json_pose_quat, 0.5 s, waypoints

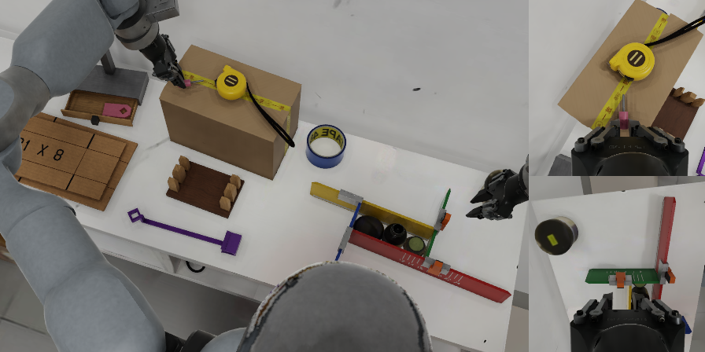R 522 -193 166, 3 33 -94, -100 7 0, 29. L 576 436 205, 15 -27 -95, -87 -49 0, 14. Camera -80 18 1300, 42 15 -90, 34 -94 0
{"right": {"position": [0.522, -0.193, 0.166], "rotation": [0.124, -0.673, 0.720, 0.113], "gripper": 0.029}, "left": {"position": [0.576, 0.436, 0.205], "rotation": [0.078, 0.853, -0.497, 0.135], "gripper": 0.014}}

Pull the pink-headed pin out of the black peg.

{"right": {"gripper": 0.030}, "left": {"position": [0.576, 0.438, 0.193], "rotation": [0.080, 0.855, -0.494, 0.134], "gripper": 0.007}}
